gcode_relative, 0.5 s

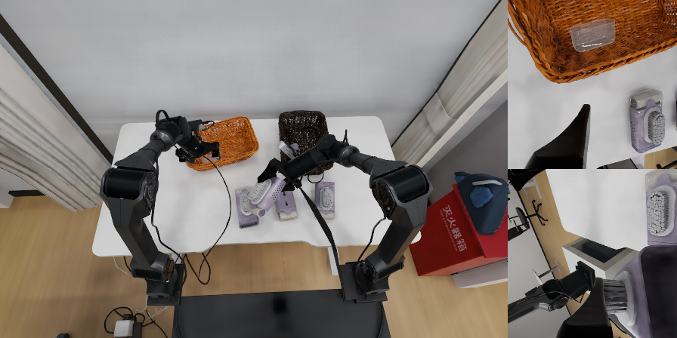R 252 -12 222, -20 77 -60, -15 -63 -76, 66. L 375 199 184, 14 -26 -96, 0 -97 26, 91. Camera -148 47 1014, 50 -2 -87, -1 -100 1

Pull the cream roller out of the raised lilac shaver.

T1 G91 G1 X0.0 Y0.0 Z0.0 A0.0 B0.0 C0.0 S24.6
T2 G91 G1 X-52.0 Y-19.9 Z24.6 A-6.6 B-2.9 C-8.7 S91.4
